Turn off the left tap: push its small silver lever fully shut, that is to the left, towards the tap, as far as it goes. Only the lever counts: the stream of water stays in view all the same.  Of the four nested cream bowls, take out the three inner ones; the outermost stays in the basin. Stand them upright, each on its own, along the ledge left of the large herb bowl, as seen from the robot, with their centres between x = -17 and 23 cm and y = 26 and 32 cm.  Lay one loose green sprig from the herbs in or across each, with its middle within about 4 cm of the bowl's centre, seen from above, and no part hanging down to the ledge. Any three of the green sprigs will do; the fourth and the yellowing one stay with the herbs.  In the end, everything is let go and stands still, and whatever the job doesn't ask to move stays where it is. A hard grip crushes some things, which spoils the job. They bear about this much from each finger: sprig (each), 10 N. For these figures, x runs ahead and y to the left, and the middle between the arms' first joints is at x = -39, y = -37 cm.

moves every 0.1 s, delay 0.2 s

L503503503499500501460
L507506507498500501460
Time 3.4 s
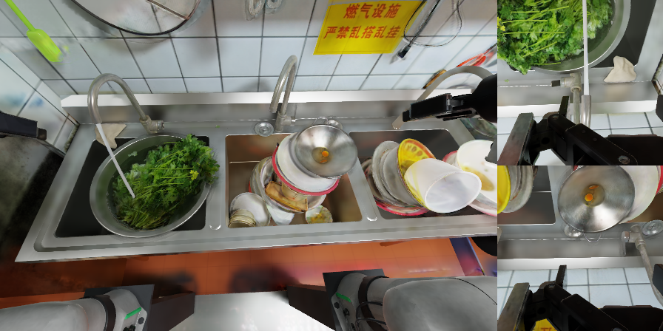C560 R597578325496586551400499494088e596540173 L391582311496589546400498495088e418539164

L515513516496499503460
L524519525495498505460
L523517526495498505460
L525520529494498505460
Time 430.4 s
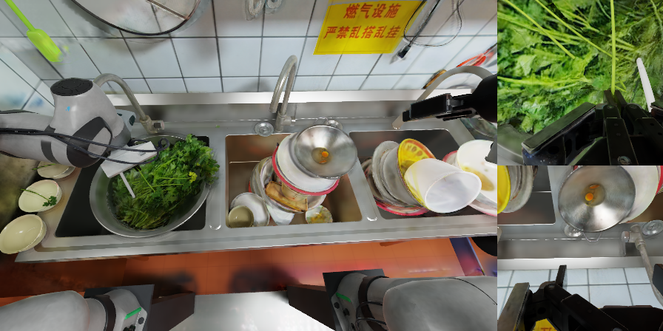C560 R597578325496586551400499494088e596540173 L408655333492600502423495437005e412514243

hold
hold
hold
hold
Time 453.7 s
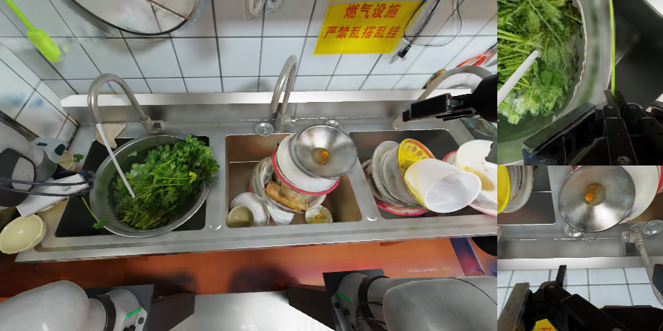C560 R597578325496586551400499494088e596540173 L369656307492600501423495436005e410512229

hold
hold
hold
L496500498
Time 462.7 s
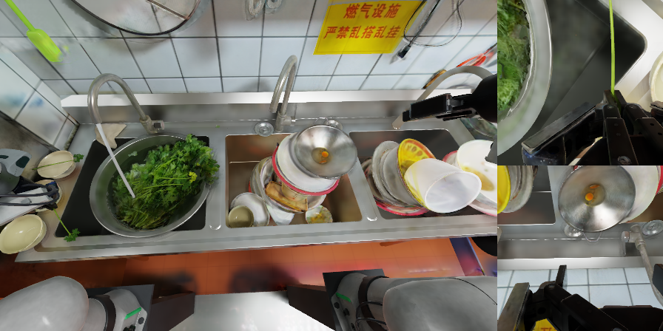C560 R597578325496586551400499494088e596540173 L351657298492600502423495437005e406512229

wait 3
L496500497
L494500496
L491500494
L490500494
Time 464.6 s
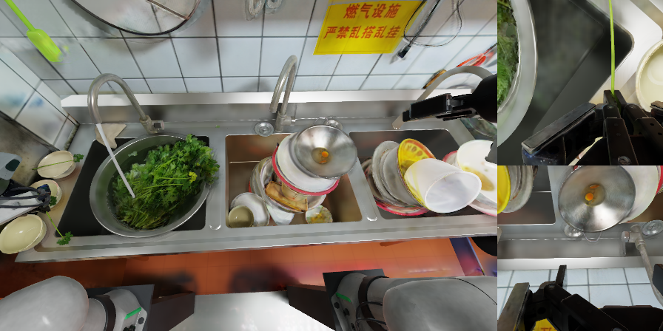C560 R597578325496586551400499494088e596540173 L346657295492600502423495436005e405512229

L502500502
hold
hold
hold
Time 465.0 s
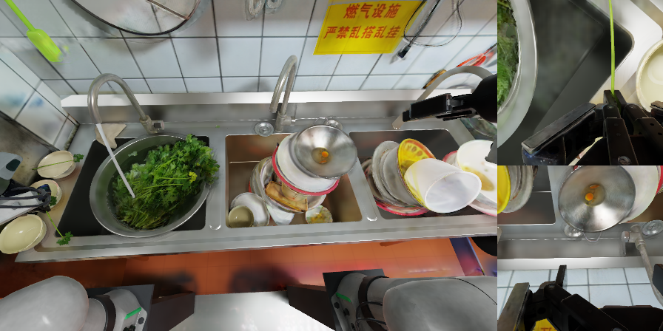C560 R597578325496586551400499494088e596540173 L347657296492600501423495437005e405512229

hold
L496500498
L494500496
L492500495
L491500494
L490500494
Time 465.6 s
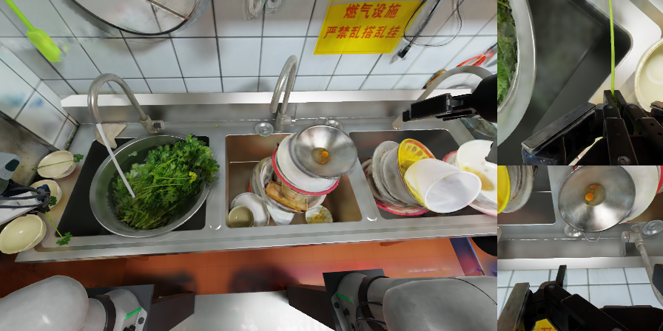C560 R597578325496586551400499494088e596540173 L346657295492600501423495436005e405512229

L489500493
L491500494
L493500495
L496500497
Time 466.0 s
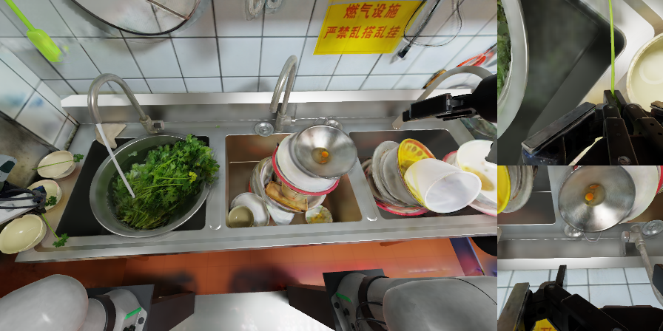C560 R597578325496586551400499494088e596540173 L343656294492600501423495436005e405512229

L497500498
L498500499
L498500499
L498500499
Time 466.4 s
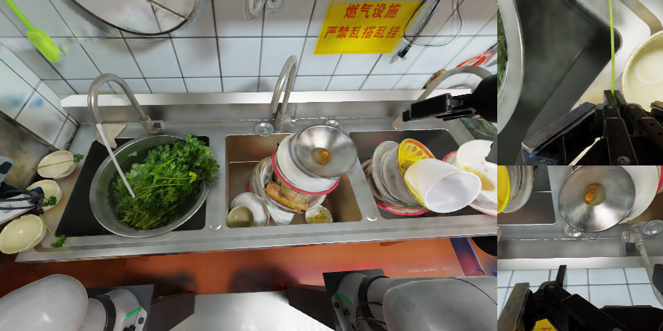C560 R597578325496586551400499494088e596540173 L343656293492600501423495436005e404512229

hold
hold
L502500502
L502500502
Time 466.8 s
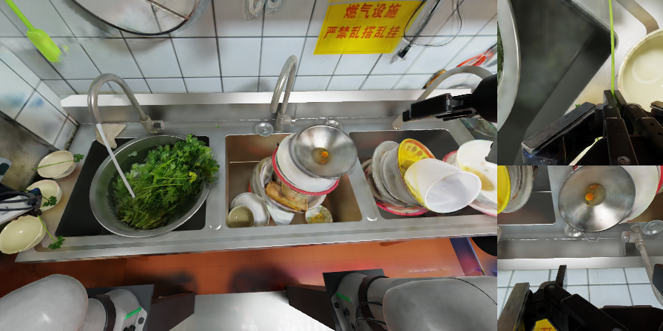C560 R597578325496586551400499494088e596540173 L342656292492600501423495436005e404512229

L502500502
hold
hold
hold
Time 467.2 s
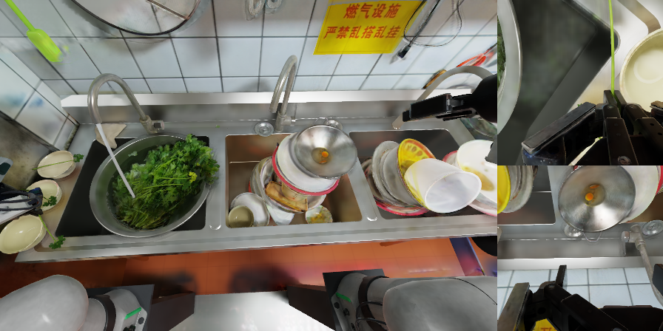C560 R597578325496586551400499494088e596540173 L342656293492600502423495437005e404512229

hold
L497500497
L494500496
L492500494
L490500494
L490500493
L490500493
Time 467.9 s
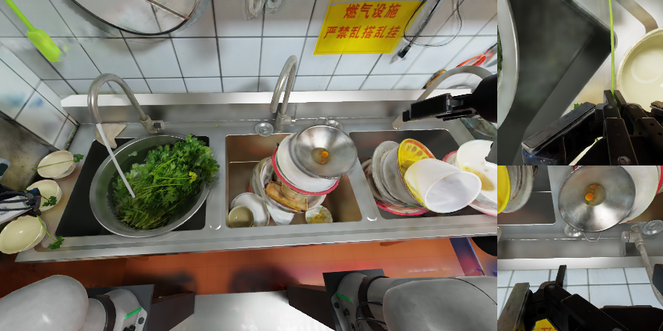C560 R597578325496586551400499494088e596540173 L341656292492600502423495436005e404512229

L491500494
L494500495
L496500496
L497500497
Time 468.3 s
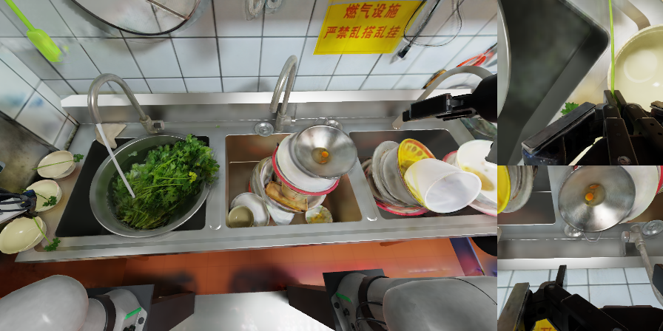C560 R597578325496586551400499494088e596540173 L339656291492600502423495436005e403512229

L497500497
L497499497
L498499497
L498500498
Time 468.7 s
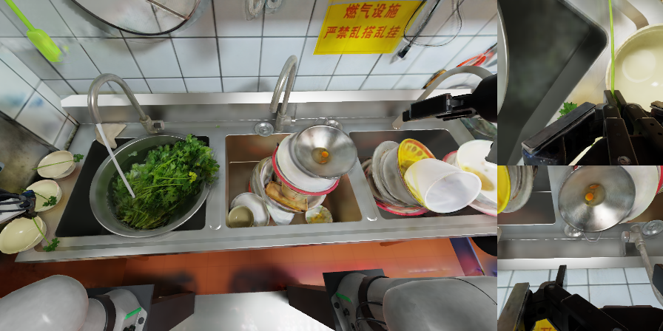C560 R597578325496586551400499494088e596540173 L338656291492600502423495436005e403512229

hold
hold
L502500501
L502500502
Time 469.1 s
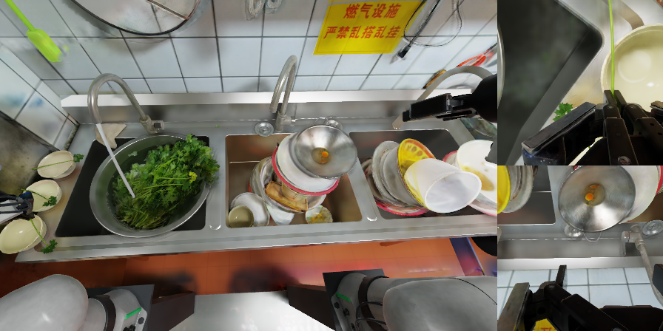C560 R597578325496586551400499494088e596540173 L337656290492600501423495436005e403512229

L502500501
hold
hold
hold
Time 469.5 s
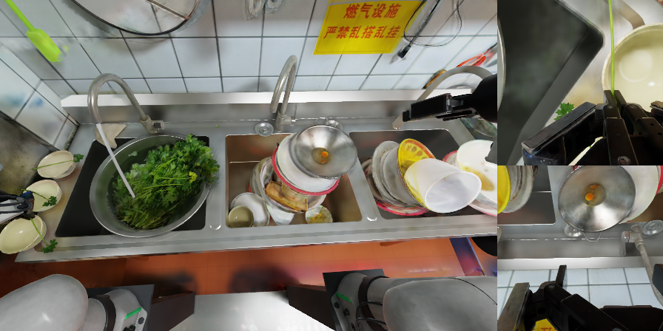C560 R597578325496586551400499494088e596540173 L338656290492600501423495437005e403512229

L497500498
L494500496
L492500495
L490500495
L489500495
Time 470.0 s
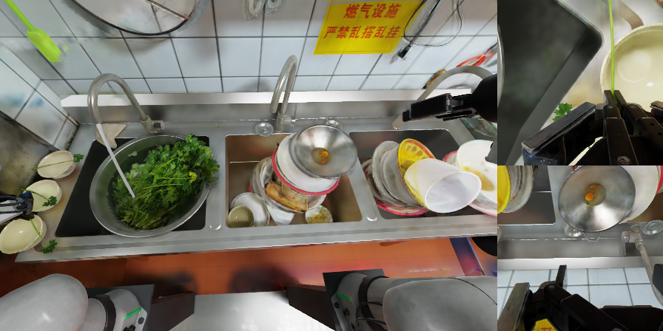C560 R597578325496586551400499494088e596540173 L337656289492600501423495436005e403512229

L489501495
L490501495
L492501496
L495501498
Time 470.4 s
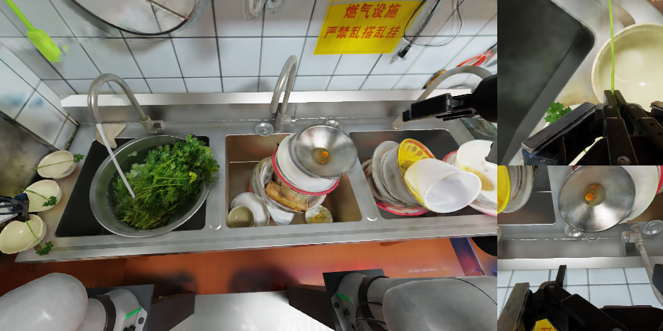C560 R597578325496586551400499494088e596540173 L335656288492600501423494436005e403512229

L496501499
L497501500
L497501500
L498500500
hold
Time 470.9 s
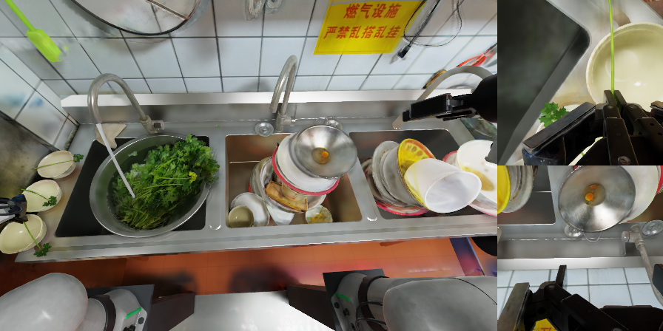C560 R597578325496586551400499494088e596540173 L334656287492600501423494437005e402512229

L501500502
L502500503
L503500503
L502500502
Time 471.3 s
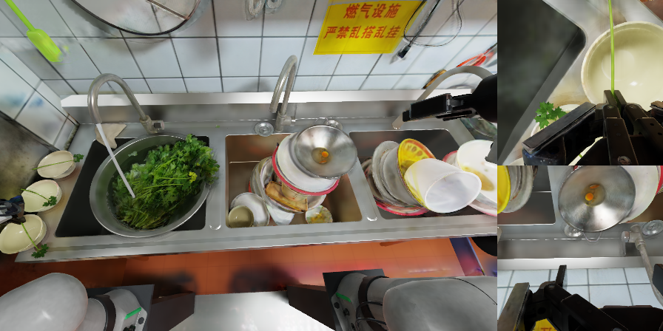C560 R597578325496586551400499494088e596540173 L333656287492600501423494437005e402512229

hold
hold
hold
hold
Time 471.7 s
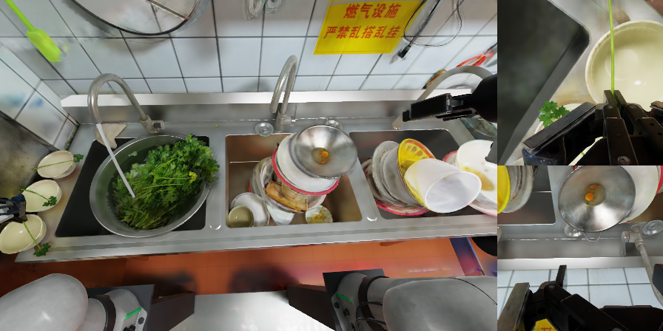C560 R597578325496586551400499494088e596540173 L333656288492600502423495437005e402513229

L496501498
L493501496
L491501495
L490501494
L490501494
L490501494
L491501495
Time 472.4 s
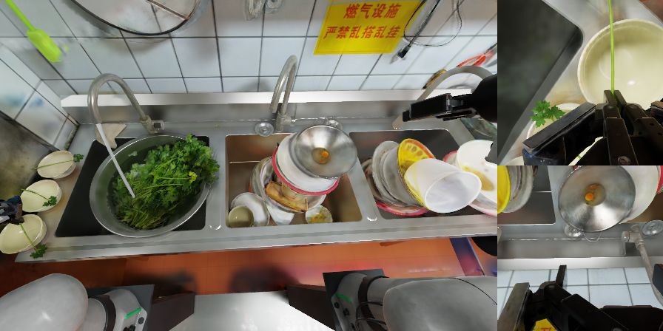C560 R597578325496586551400499494088e596540173 L331657286492600502423495437005e401513230

L494501496
L496501498
L497501498
L498500499
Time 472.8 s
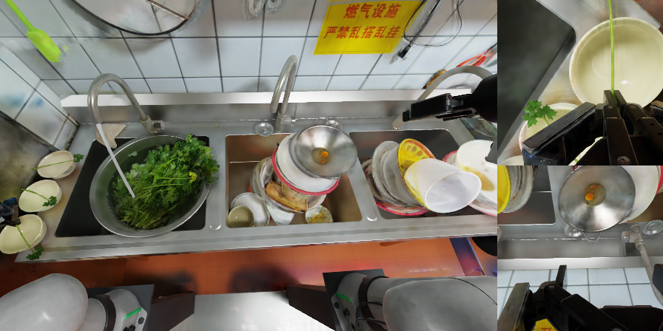C560 R597578325496586551400499494088e596540173 L329657285492600502423495437005e400513230

L498500499
L498500498
L498500498
hold
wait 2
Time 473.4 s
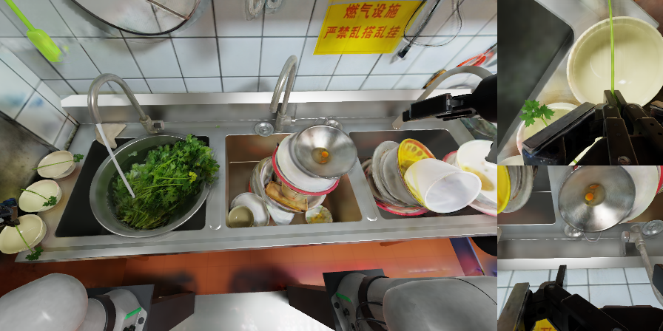C560 R597578325496586551400499494088e596540173 L328657285492600502423495436005e400513230

L502500501
L502500502
hold
hold
hold
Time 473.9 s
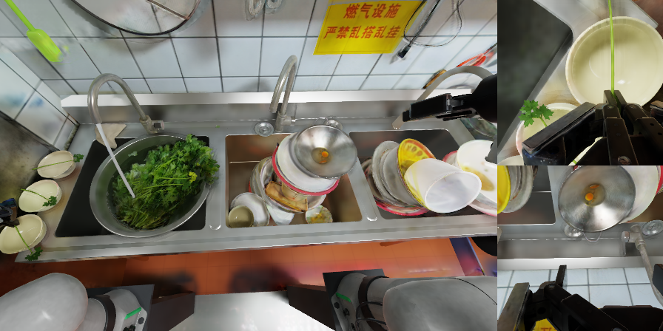C560 R597578325496586551400499494088e596540173 L329657285492600502423495437005e400513230

hold
hold
L499502499
L499504499
L499504499
L499503499
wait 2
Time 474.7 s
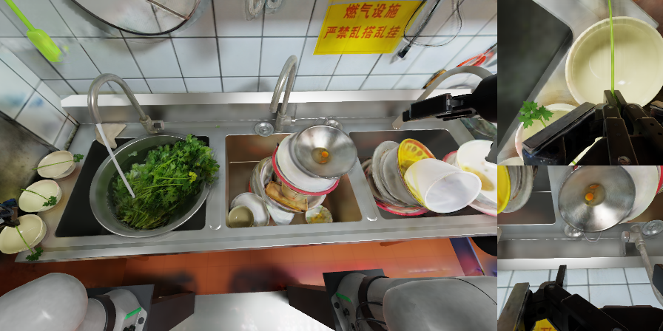C560 R597578325496586551400499494088e596540173 L328658285492600501423495437005e399513231

hold
hold
L499499500500500500514
L499499500500500500512
L499499500500500500511
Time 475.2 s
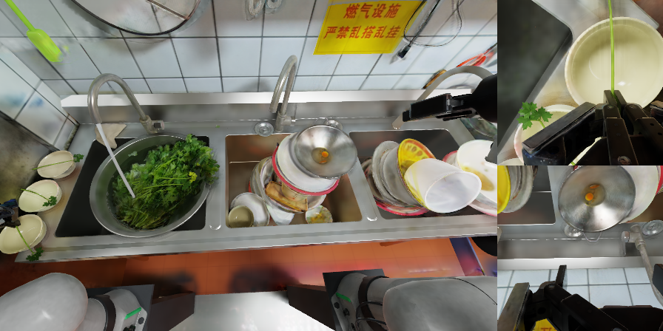C560 R597578325496586551400499494088e596540173 L328658285492600501423495437005e399513231

L500500500
L500500500
hold
hold
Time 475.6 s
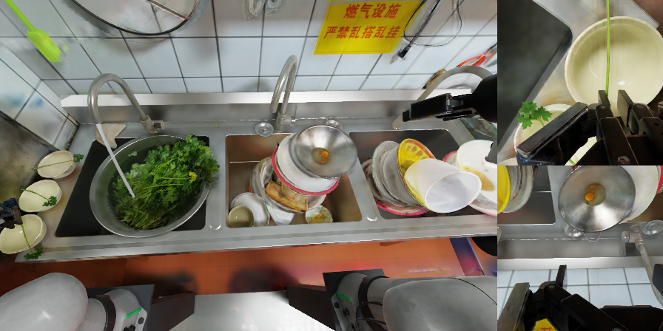C560 R597578325496586551400499494088e596540173 L328658285492600501423495437017e399513231

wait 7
L501496501
L502493502
L506482504
L511473505
L522465514500500500513
L533459522501500500513
L540460527501499501513
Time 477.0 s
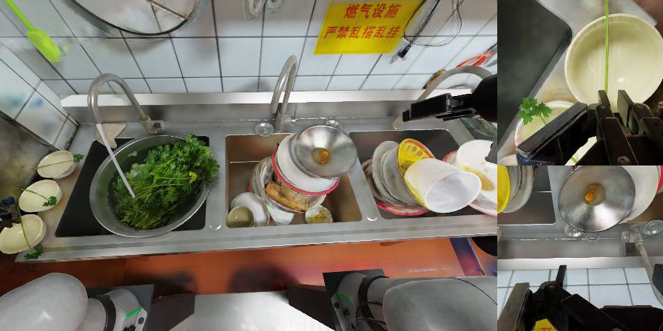C560 R597578325496586551400499494088e596540173 L329655286493600501423495437017e401513229

L544464529
L540471523
L539475521
L537478519
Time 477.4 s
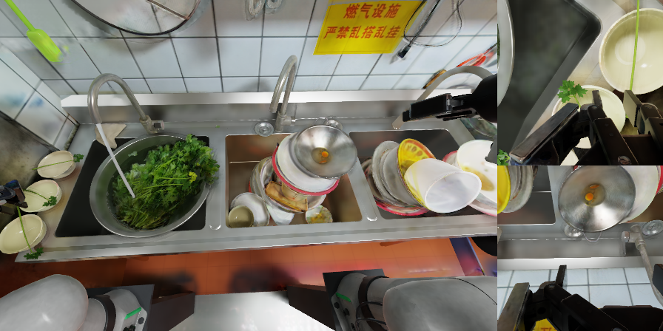C560 R597578325496586551400499494088e596540173 L338645296492600502423496437030e408512224

L535479518
L527483512
L523484510
L520485508
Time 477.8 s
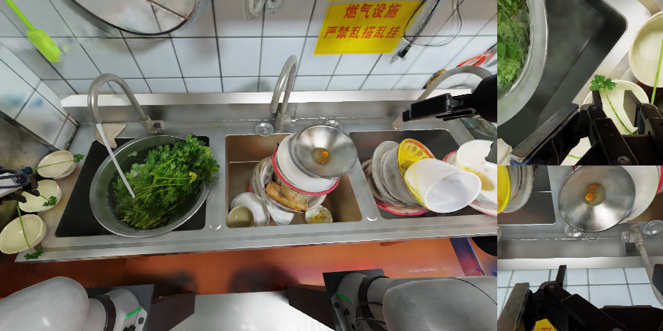C560 R597578325496586551400499494088e596540173 L346642301492600502422495437030e411512221

L519485508
L518485508
L517486507
L515487505
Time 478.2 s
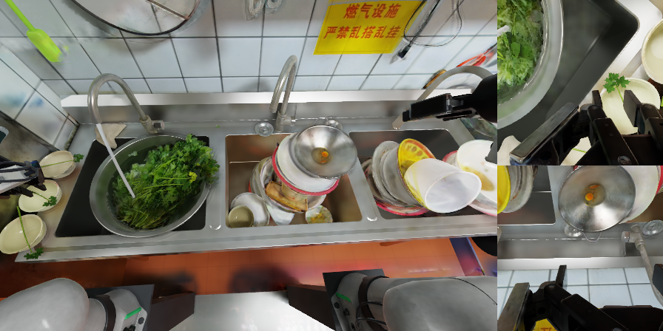C560 R597578325496586551400499494088e596540173 L351639305492600502422495437030e412512220

L514488504
L514488503
L514488503
L513488502
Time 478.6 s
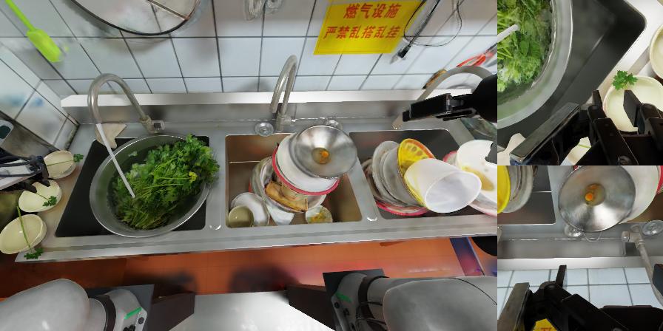C560 R597578325496586551400499494088e596540173 L353638307492600502422495437030e413512220

L510489500
L508491499
L507492498
L507492497
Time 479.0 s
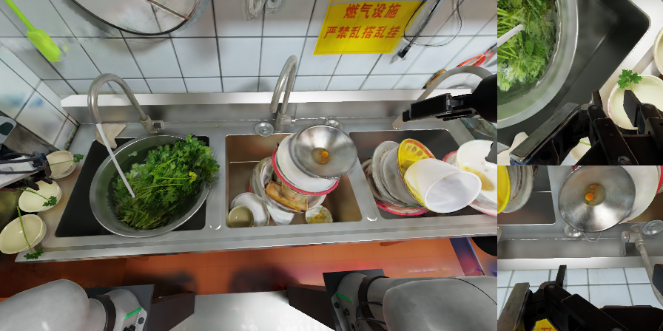C560 R597578325496586551400499494088e596540173 L355637308492600502422495437030e413512219

L507492497
L506492498
L505494498
L503497498
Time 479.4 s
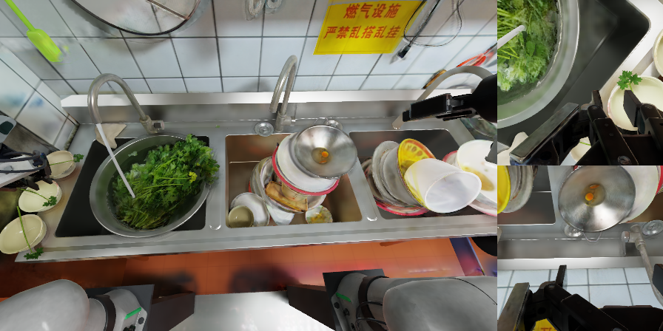C560 R597578325496586551400499494088e596540173 L355636308492600502423495437030e414512218

L501501498
L501503498
L500504498
L500503499
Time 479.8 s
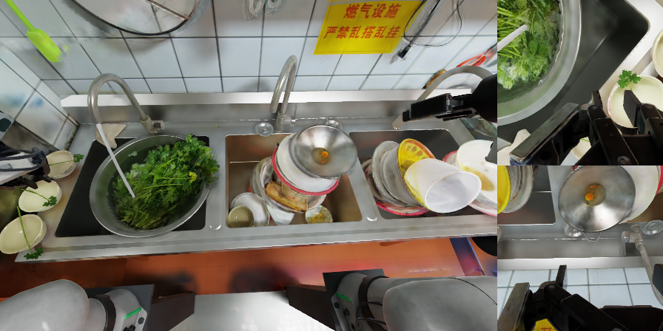C560 R597578325496586551400499494088e596540173 L356634308492600502423495436030e415512217

L499502501
L498501501
L498501502
L498501502
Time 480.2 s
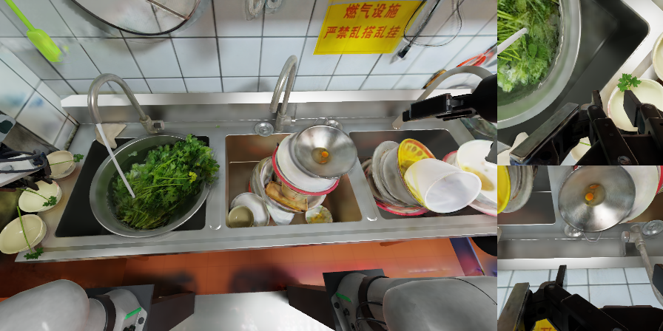C560 R597578325496586551400499494088e596540173 L357635307492600502423495436030e415512217

L498501502
L498501501
hold
hold
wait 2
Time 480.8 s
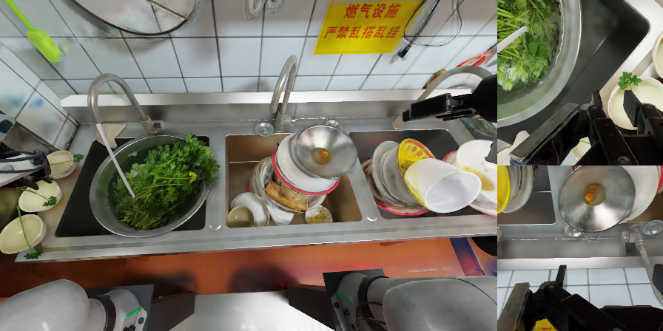C560 R597578325496586551400499494088e596540173 L357635308492600502423495436030e415512217

hold
hold
hold
hold
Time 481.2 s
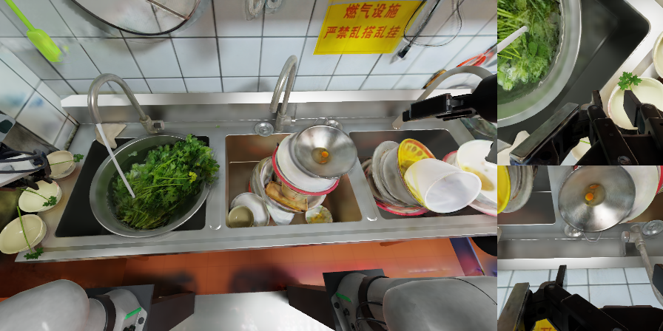C560 R597578325496586551400499494088e596540173 L357635308492600502423495436030e415512217

hold
hold
hold
hold
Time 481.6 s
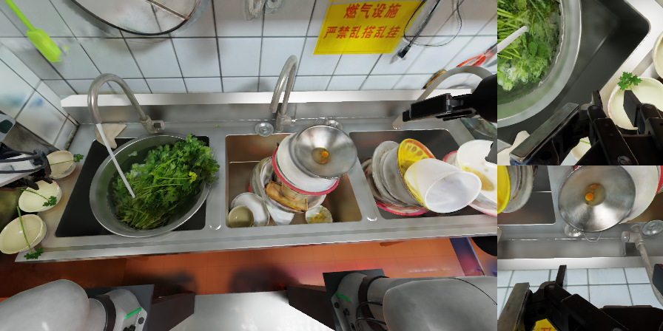C560 R597578325496586551400499494088e596540173 L357635308492600502423495436030e415512217

hold
hold
hold
hold
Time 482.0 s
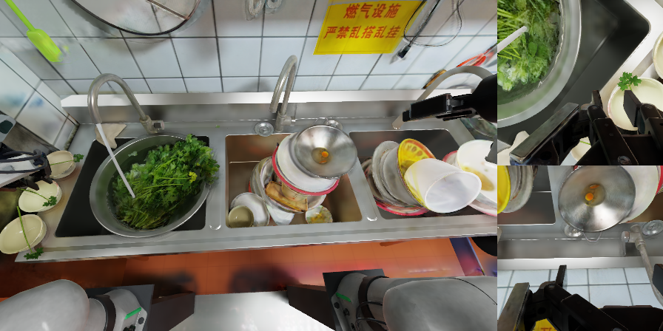C560 R597578325496586551400499494088e596540173 L357635308492600502423495436030e415512217

done
